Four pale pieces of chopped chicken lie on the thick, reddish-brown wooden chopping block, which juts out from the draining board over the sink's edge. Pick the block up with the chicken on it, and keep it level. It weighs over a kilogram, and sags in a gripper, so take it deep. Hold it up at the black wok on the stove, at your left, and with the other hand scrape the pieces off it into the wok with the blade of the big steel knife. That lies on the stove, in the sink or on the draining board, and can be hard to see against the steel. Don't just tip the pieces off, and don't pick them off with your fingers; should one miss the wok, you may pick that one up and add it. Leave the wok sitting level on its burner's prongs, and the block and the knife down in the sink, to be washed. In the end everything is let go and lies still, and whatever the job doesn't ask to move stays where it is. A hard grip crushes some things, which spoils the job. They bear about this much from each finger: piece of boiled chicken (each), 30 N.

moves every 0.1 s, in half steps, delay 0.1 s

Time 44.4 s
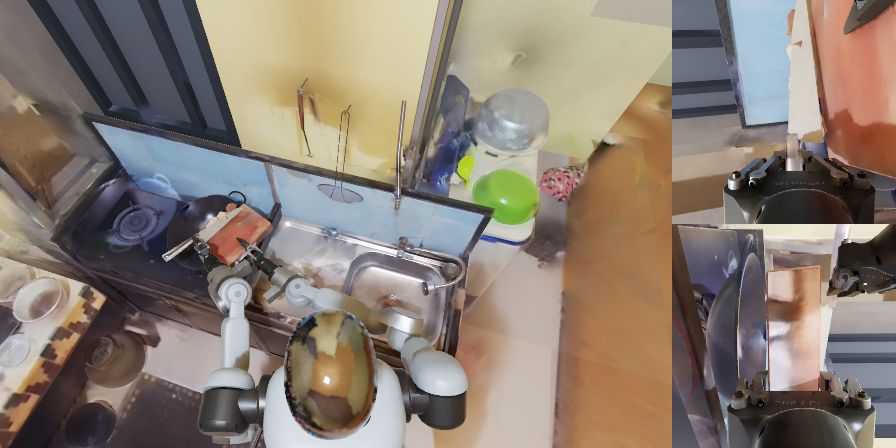C558 R409799421423499564501400500056e548787334 L375782415438519577505598480016e426801274

L477504515
L483506511e503500510
L487506509e504500508
L487506509
L489506509
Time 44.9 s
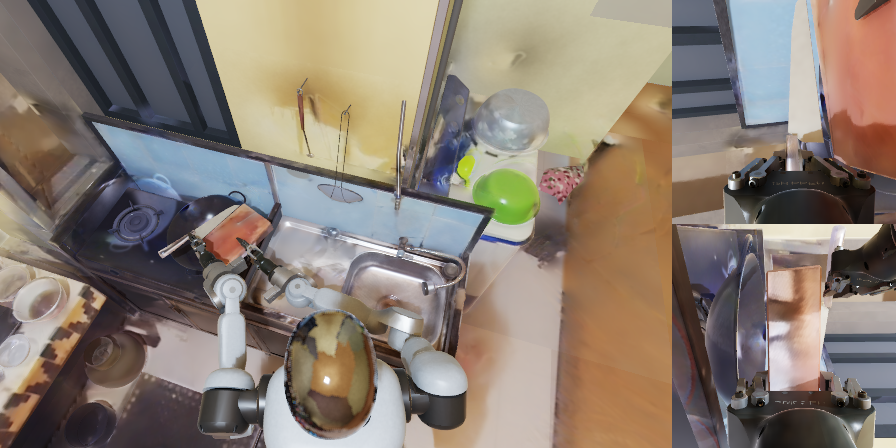C558 R409799421423499564501400499056e548787334 L371782418438519577505598480016e425801277

L488504507
L490504507
L490504507
L494504504
L498504502
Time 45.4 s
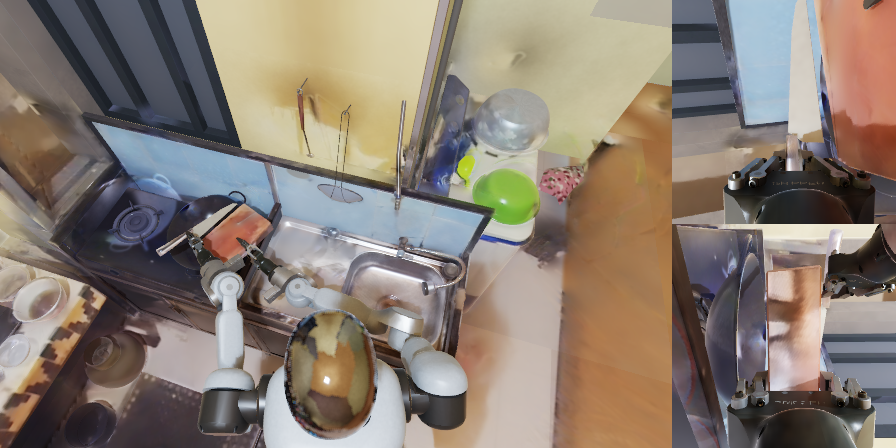C558 R409799421423499564501400499056e548787334 L368782420438519576505598480016e424801279

hold
hold
L500504500
L500504500
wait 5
R518500497
R536500494500502500490
R569502490498504500490
R591500487496506500490
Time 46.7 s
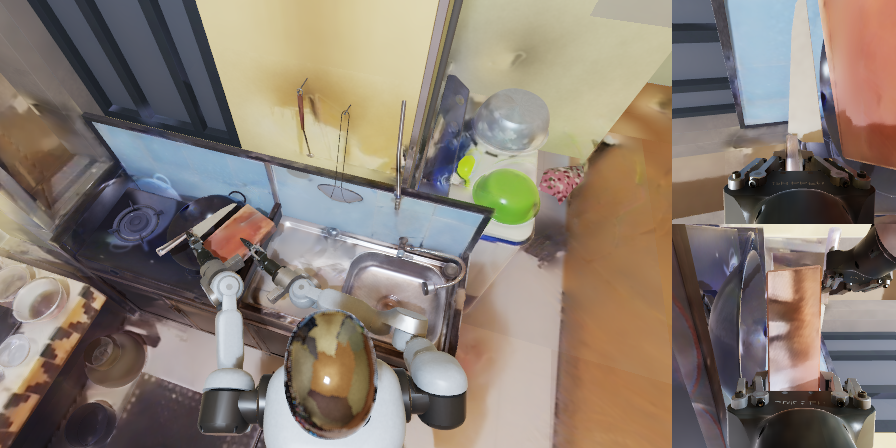C558 R414799420424499565501400500056e553787333 L368783420438519576505598480016e424801279

R609496487496508500490e601500480
R615492485496508502490e604496474
R613492479498506502490
R614496477496506502490
R617498481496508500490
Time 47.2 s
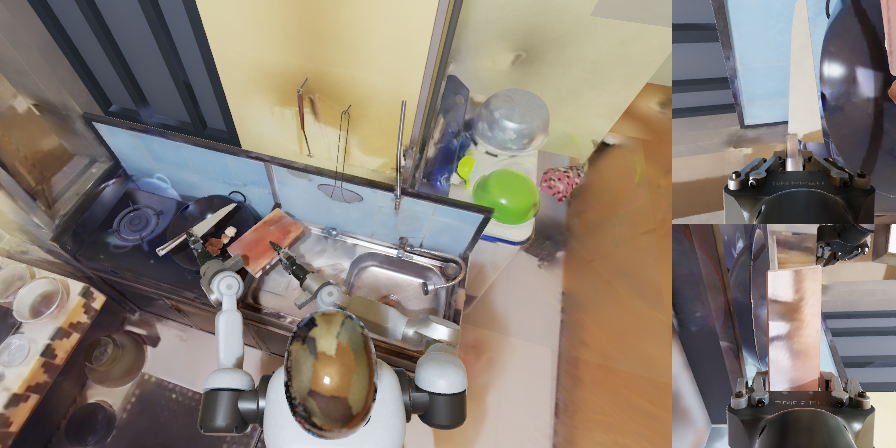C558 R441800416428502570501400503056e576787326 L368783420438519576505598480016e424801279

R619496483496510500490
R616502477496510502490e580492431
R614508473496512504490e575494420
R614518469494514506490
R612522467494516506490
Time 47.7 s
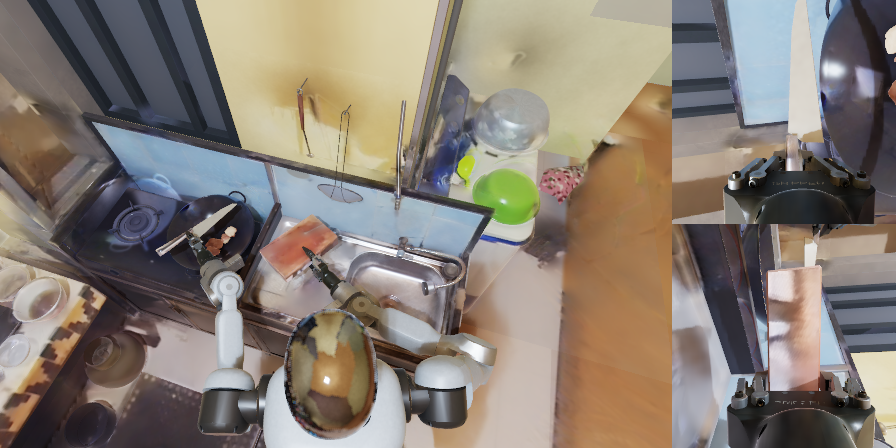C558 R470802411435504576502400507056e597785311 L368783420438519576505598480016e424801279

R609530461494518506490
R605536456494518506490e544490406
R599546450492520508490e532494400
R597550450491522509490
R593556448491524509490
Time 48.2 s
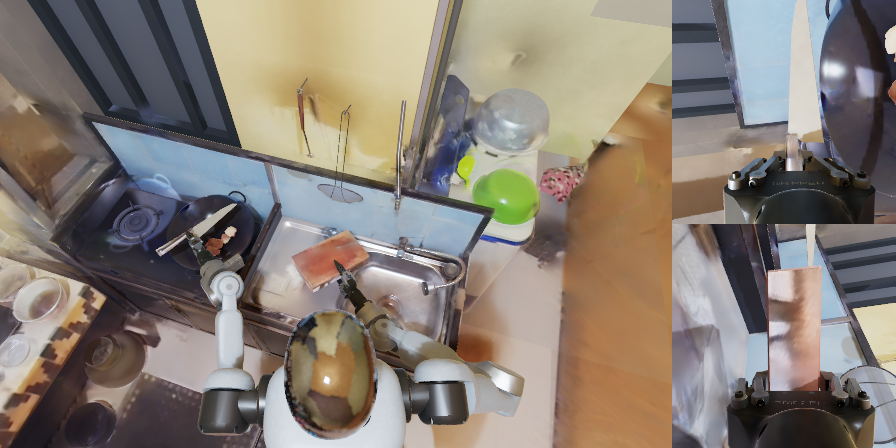C558 R496810402449505586510401512056e608782291 L368783420438519576505598480016e424801279

R589560445491524509490
R588562443489522509490e504492406
R590564443490522507490e498492404
R595564446490526507490 L516500497498504498490
R593566448490526507490 L532500494496508496490
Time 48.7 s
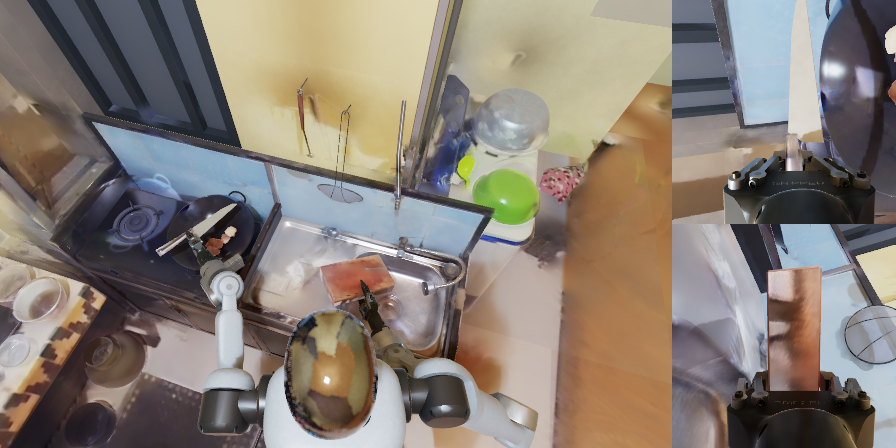C558 R519824389467508594522404516055e610780271 L369783420439519577505598479016e424801279

R588568465486528501490 L561492490492516496490
R585566481480530495490 L577488487490518495490
R572550510479528489490e470514462 L591484483490520495490
R558540530477526485490e459526475 L597484482488522493490
R550528541479526485490 L599488482488524493490e473492490
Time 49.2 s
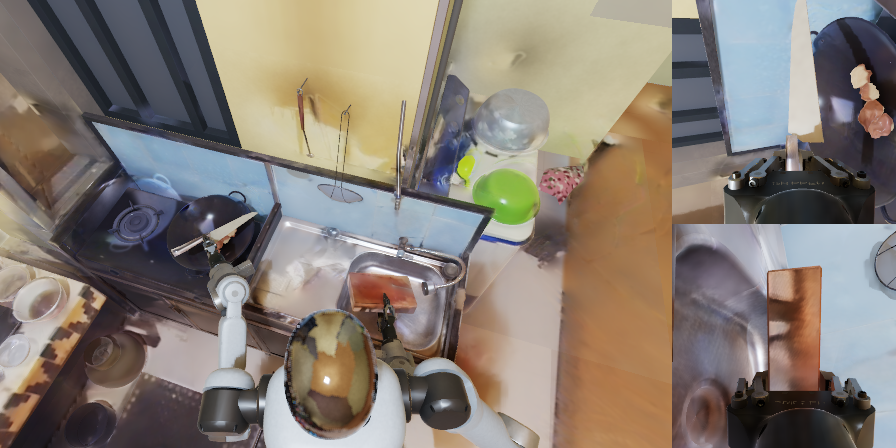C558 R540841385493525597523406526055e605781259 L386784417451530582507595469016e423801275

R547524545481524483490 L597488484488524493490e466492494
R531524548483518483490e386556459 L597502484486524493490
R530532542481518487490e384554471 L599506486487526491490
R518546533479510489490 L595514486487526491490
R506540536483504491490 L591518487487526491490e470492506
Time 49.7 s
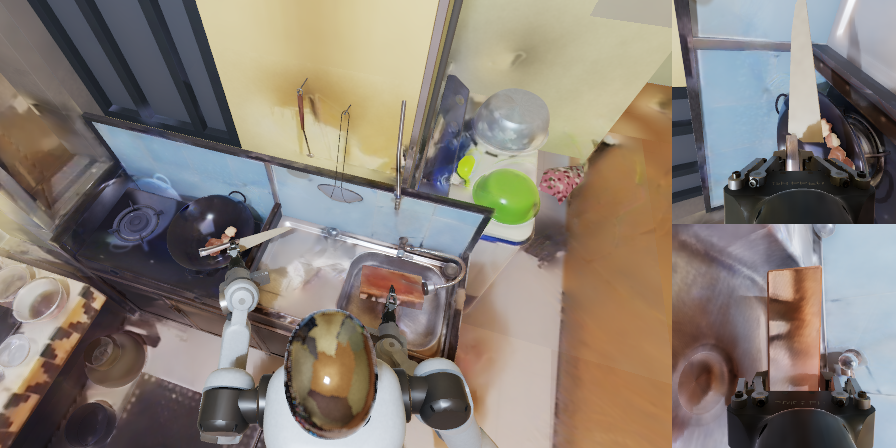C558 R548849395514542589516410540056e585792255 L411787412472545585506589455016e418800274

R500530538487502489490e450528529 L589530489485528491490e461488508
R498528532489502489490e448526525 L585534491484528493490
R499530516488500497540 L583540491484526493490
R500532506486500501540 L583544491485526491490
R504534500484500501540e468508502 L581548493483526491490e477492517
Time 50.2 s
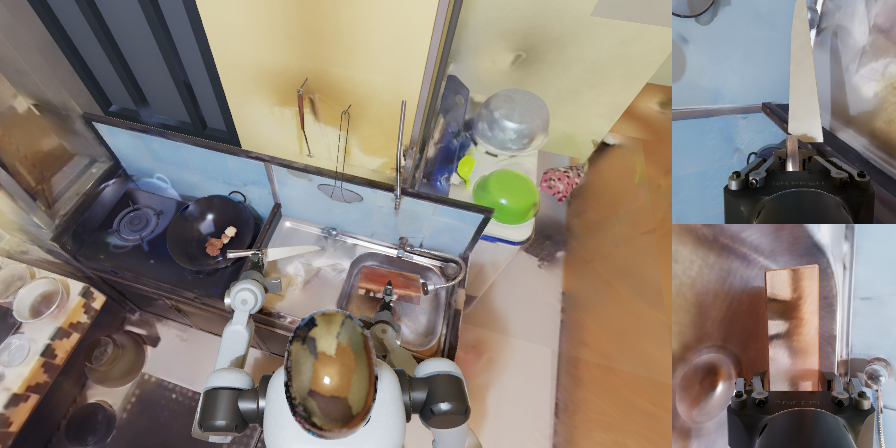C558 R548856402518551584512414550069e575798262 L433796409497559581500581441016e414798275

R501548490482498503522e460510496 L581548493483526491490e472490524
R499554482480500505508 L578548495484526493490
R499554478478500503500 L581552493483528491490
R496538468482500503500e481502489 L575548493485526491490
R491528451486498501500e478496469 L568542496486522493490e486494531
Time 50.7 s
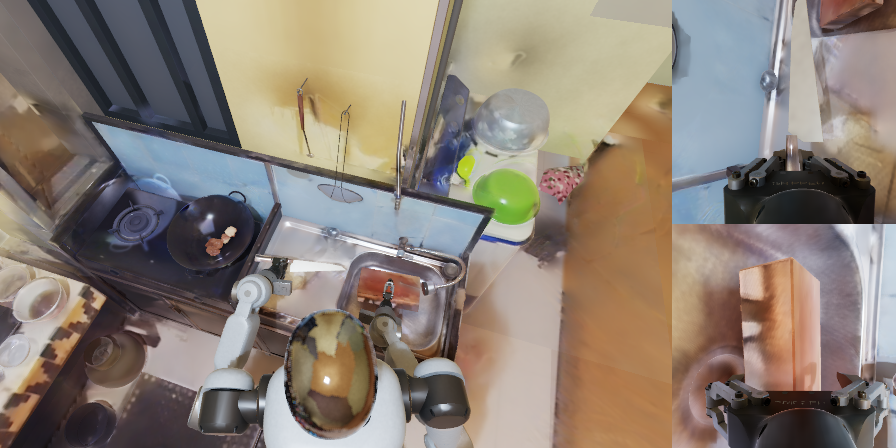C558 R548863402517562577514421560101e570799263 L454809406521570568490571430016e410797280

R488524437486500503500 L554534497488516493490e480490531
R488522435488500501500 L536522500492512496490
R487516443490498501500 L518510501496506498490
R485518443490498501500e486490461 L506502502
R491520457490498501500e484492471 L502496504e483492509
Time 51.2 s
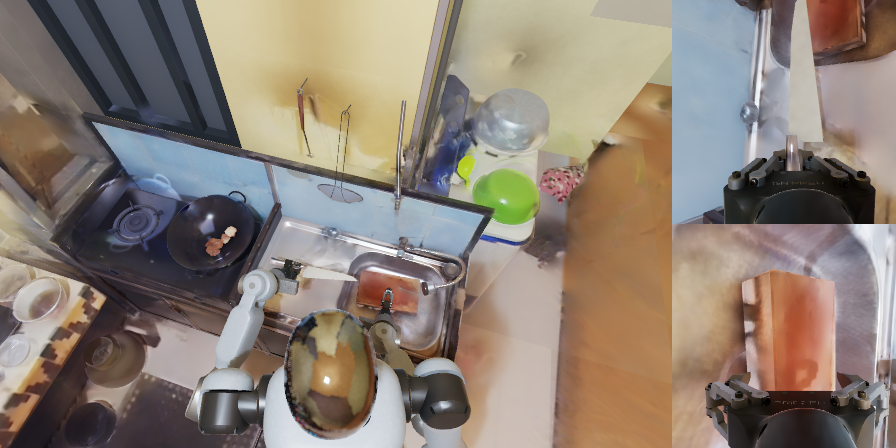C558 R546863392516566573515425564101e567798256 L464816405531574560485566426016e408796285

R492528467490500501500 L502496504e483492509
R497524480494498500500 L500494504
R495524480494498502500 L502496502
R495526478492498502500 L500496504
R497526478492498500500 L500496502
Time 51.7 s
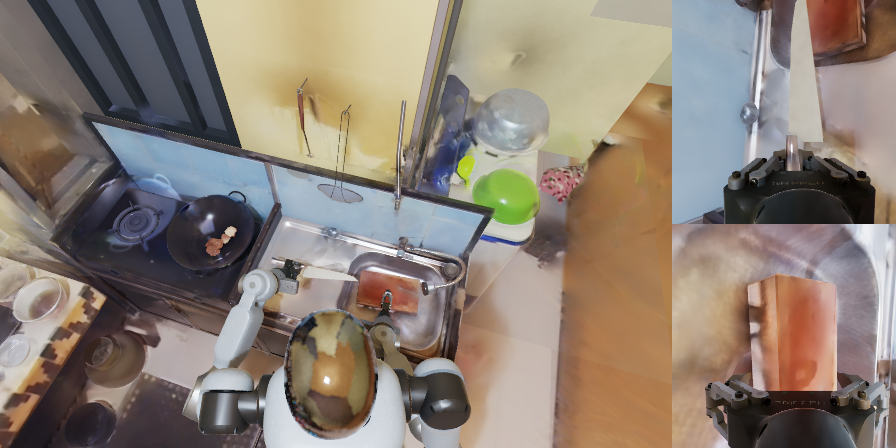C558 R545864390516567572516426565101e564797253 L465816405531574560485566426016e407795285

R497518486
R497512490
R498506494
R498504496
hold
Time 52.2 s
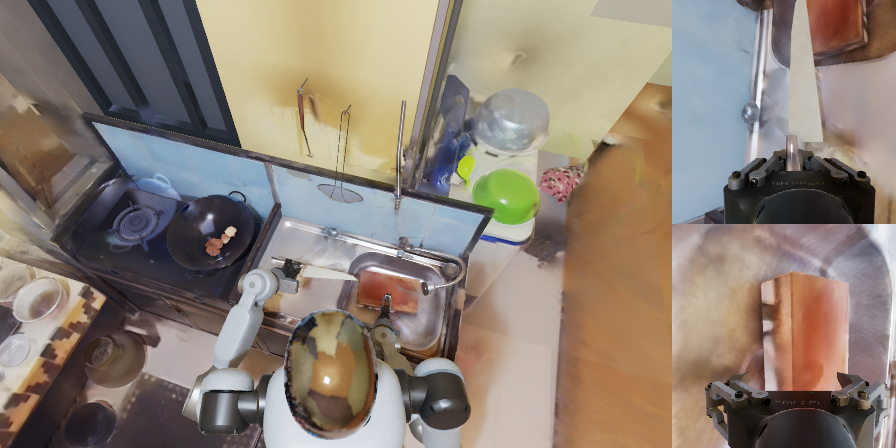C558 R545866388516569571515427567101e565797253 L465816405531574560485566426016e406795286

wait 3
R500482500500498500500
R500464498502494500500
R500430502504488500500 L516506495498502502490
R498410498504486500500 L531512490496502502490e489492519
R510390499508484498500e536480472 L559520480490502501490e498496532
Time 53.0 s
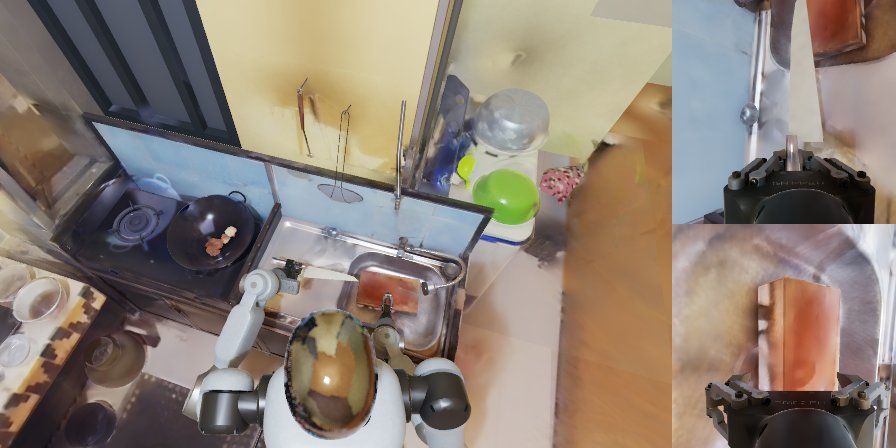C558 R545858387511569571511428568101e570795251 L467816404531574559484565426016e407795287

R521386491508482498500e538474466 L574530474488504505490
R547394483508486498500 L598534468486506505490
R563400478508488500500 L602538464484506505490
R580414471506492498500 L606538464482506503490e541502555
R586420469508494498500e556434441 L602540464482504505490e541498559
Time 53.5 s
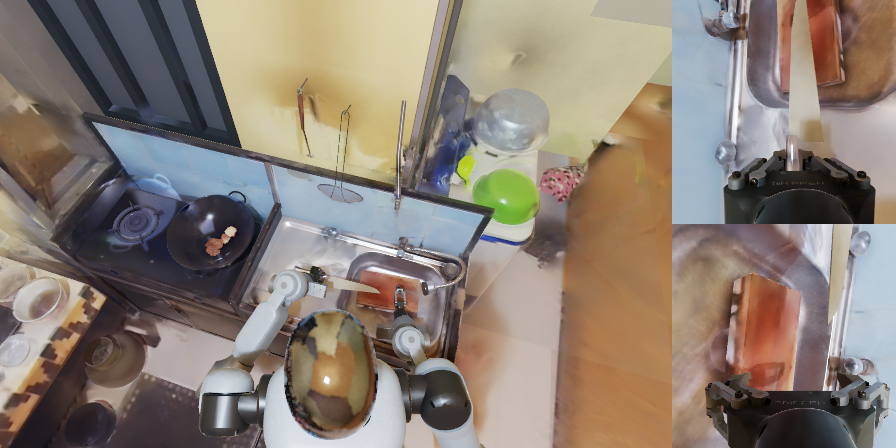C558 R553835382501566575502425566101e583786242 L488824396531582549480556419016e415796296

R586424467508492498500 L600542466484504507490
R590426465506492496500 L604542462484506505490
R592424468506494496500 L602542464482506505490
R590424467508494496500 L600542464482504507490e565494548
R590426467508494496500 L594550464484504507490e559490544
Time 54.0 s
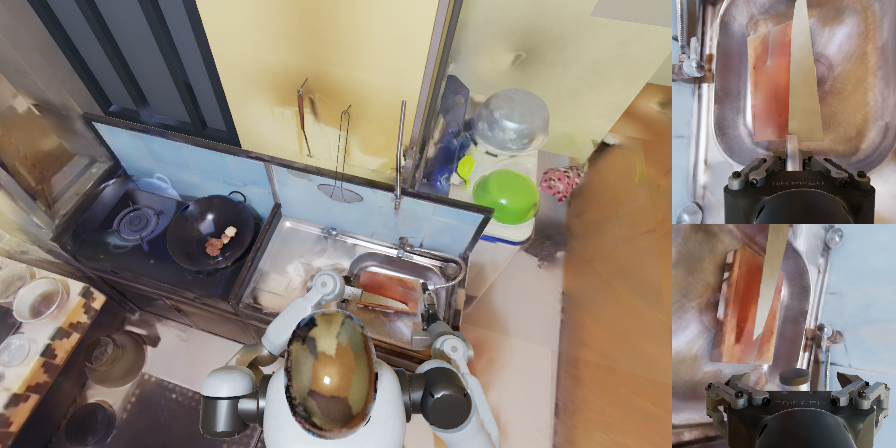C558 R572817374494561579498421561101e594768227 L514833387529589535475542413016e429797307

R590428465506492496500 L586562463484506507490
R588434467504494496500 L564576466484504505490
R584438471504496496500 L546582473488504505490
R563454478504498496500 L522592475490502505490e514502495
R549468485 L514596471490504503490e504502492
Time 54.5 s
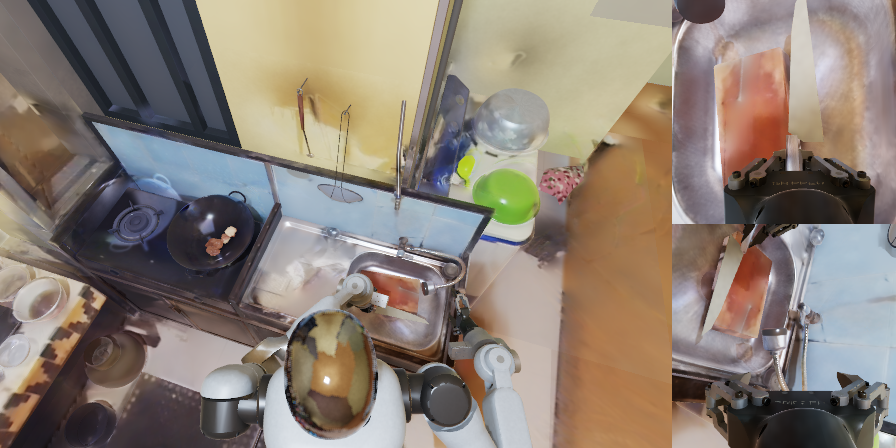C558 R591801366489558581494418557101e594753216 L532848380527593524470531410016e442796312

R525484491 L499596476492502506490
R512494497 L497594478492502506490
L501576478494502502490
L499558484496502502490
L499544490e496498504
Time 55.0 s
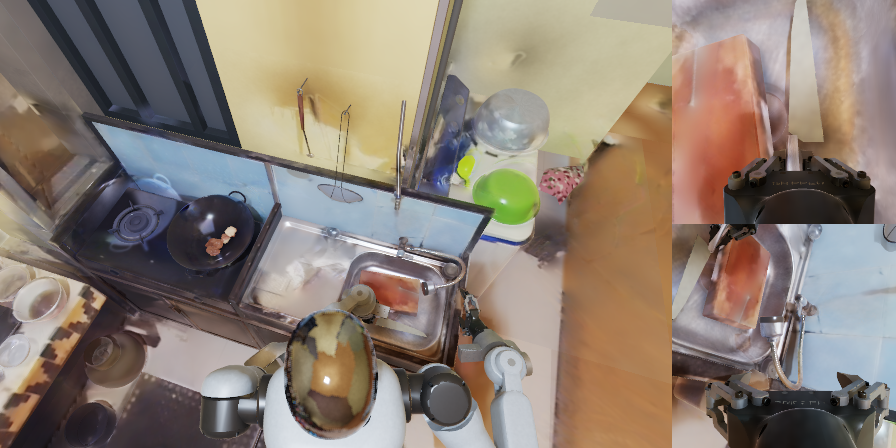C558 R595798364489557581493418557101e593750214 L533868376525595518467526409016e443797309

L500536494e495496510
L496520500
L494510500
L494506498
L494506498
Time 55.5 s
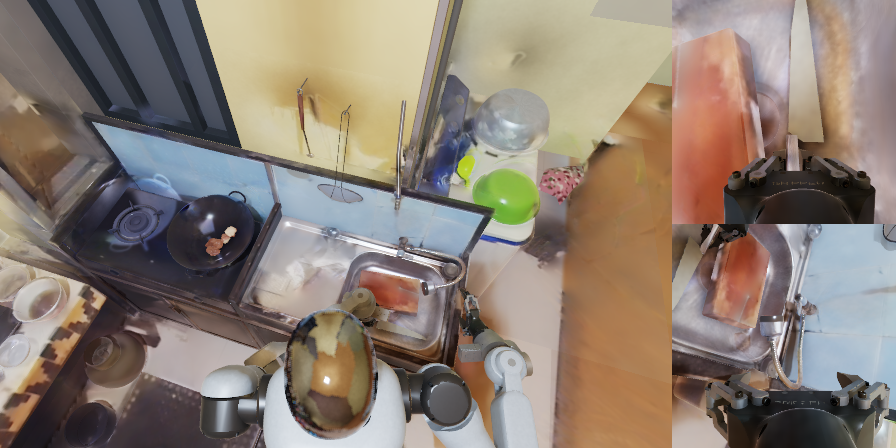C558 R595798364490557581493418557101e593750214 L534873375526595518467526409016e443797309

L494506498
L494506498
L496506498
L496506498
L498502500500500500520
L502500500500500500520
L500480500500500500518
L500460500500500500506
L498424506
L494404508
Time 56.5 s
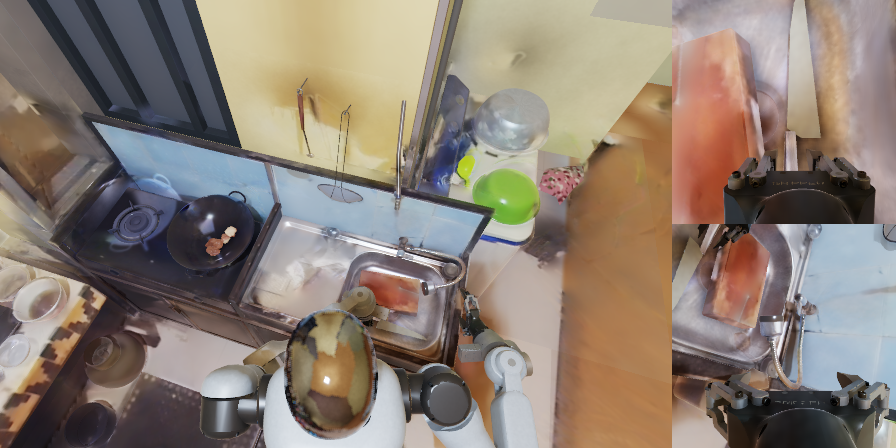C558 R595798364490557581493418557101e593750214 L532869374524596516467524409035e441796311

L491386519e465478548
L486382525e464470558
L472386534508500496500
L464392534512498495500
L444408539520492493500
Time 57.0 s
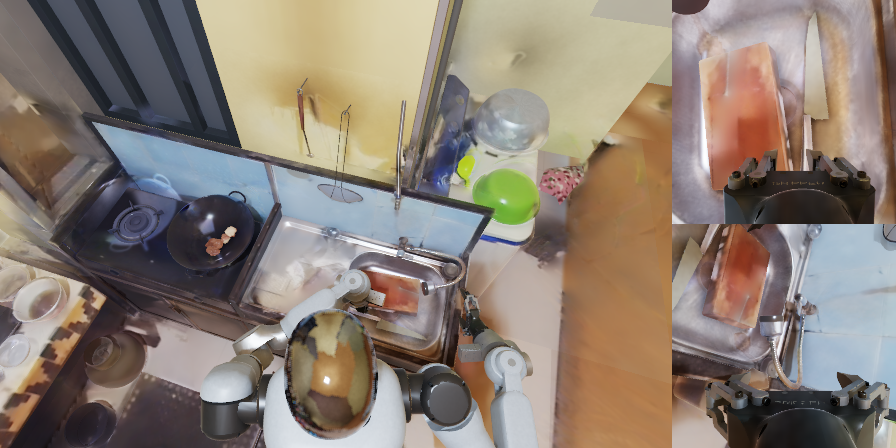C558 R595798364490557581493418557101e593750214 L526844379524595519467526409035e433792320

L431414544529488490500
L422426535531486488500
L422430533531486488500
L426436530531488490500
L428440530529488492500e467522418
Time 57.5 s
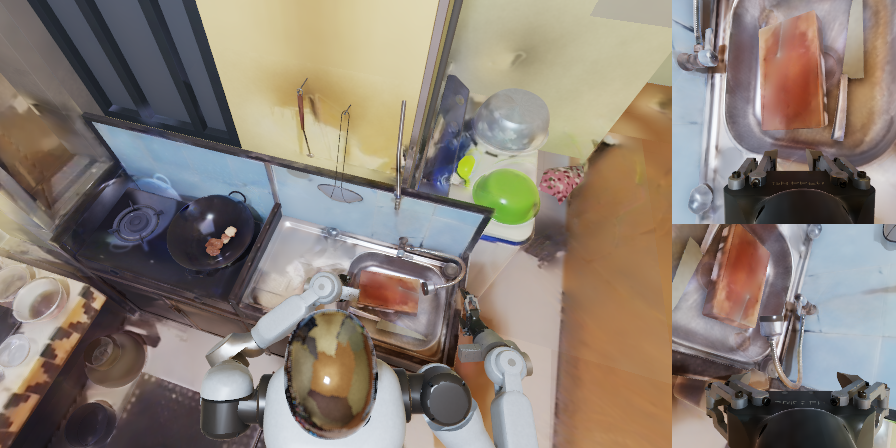C558 R595798364490557581493418557101e593750214 L506826390527586544480550416035e416791313

L449454519520490493500e493526421
L467466512514492493500
L488480505508498494500
L496492500e505508480
L502496498e511508489
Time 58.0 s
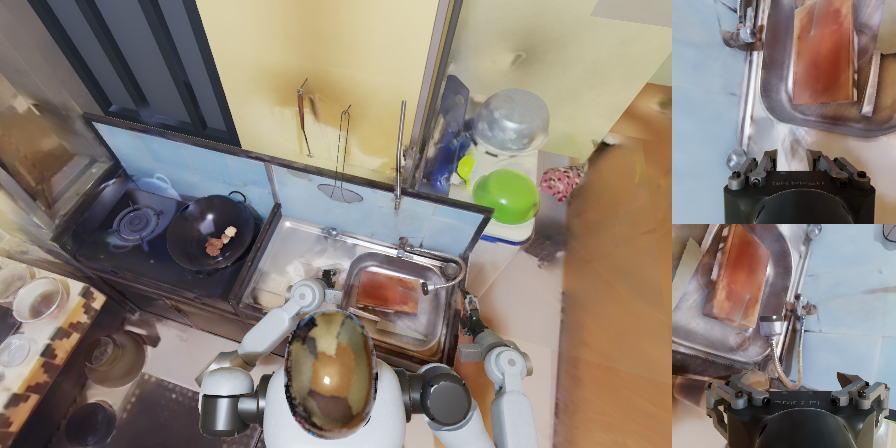C558 R595798364490557581493418557101e593750214 L495818395527577558488562423035e411794301

L504496498
L502496498
L502496498
hold
hold
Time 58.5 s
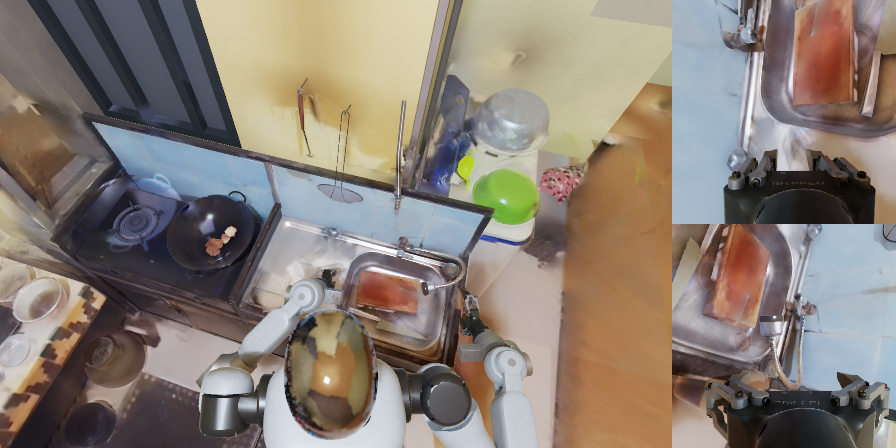C558 R595798364490557581493418557101e593750214 L495818395527577558488562423035e413795299

hold
hold
hold
hold
hold
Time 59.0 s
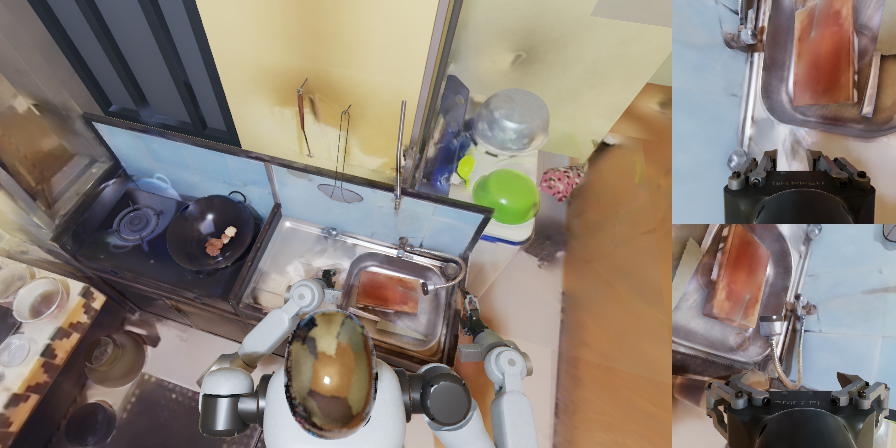C558 R595798364490557581493418557101e593750214 L495818395528577558488562423035e413795299

hold
hold
hold
hold
hold
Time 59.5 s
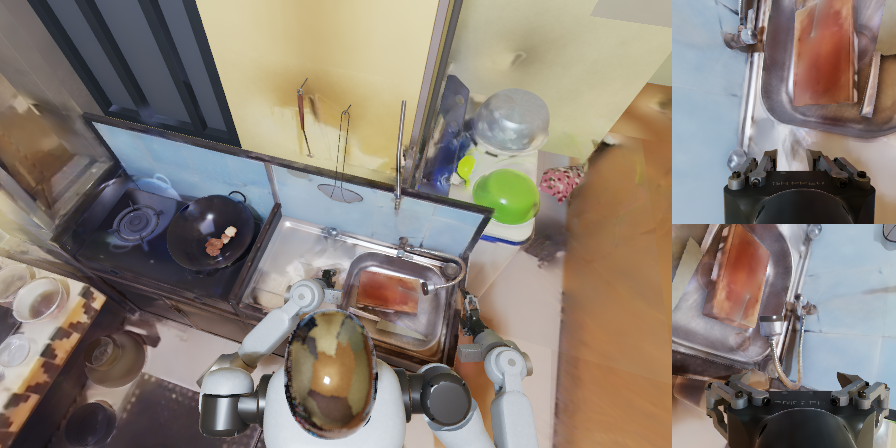C558 R595798364490557581493418557101e593750214 L495818395528577558488562423035e413795299

done
